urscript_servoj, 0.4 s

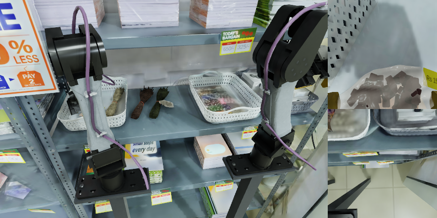R joints -80 70 73 -88 -28 -78, 106 -405 227, 47 -1 -88, -3 -100 -1, 93. L joints 18 93 33 19 -3 -2, 367 360 54, 71 29 -64, 37 -93 -1, 69. Camera -348 139 521, 80 -13 -59, -16 -99 0
servoj([-1.4011, 1.2162, 1.2733, -1.5339, -0.4827, -1.3562]) # right
rq_move(0) # right
servoj([0.3195, 1.6164, 0.5771, 0.3347, -0.0590, -0.0277]) # left
rq_move(67) # left

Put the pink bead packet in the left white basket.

servoj([0.3190, 1.6534, 0.5653, 0.3654, -0.0203, -0.0187]) # left
rq_move(79) # left
